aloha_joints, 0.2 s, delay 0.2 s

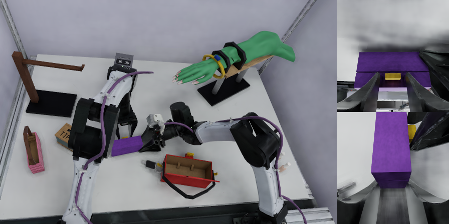R joints 36 130 72 23 -61 -30, 315 102 22, -19 94 -26, 98 20 -1, 36. L joints -18 128 108 -77 6 -30, 340 165 59, -16 -4 -99, 22 -98 0, 39. Camera -118 200 859, 56 -21 -80, -11 -98 18
[-0.311, 2.236, 1.883, -1.352, 0.108, -0.532, 0.44, 0.632, 2.271, 1.263, 0.410, -1.065, -0.516, 0.41]

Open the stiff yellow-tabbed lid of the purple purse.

[-0.311, 2.236, 1.882, -1.349, 0.107, -0.533, 0.39, 0.632, 2.271, 1.263, 0.410, -1.065, -0.516, 0.00]
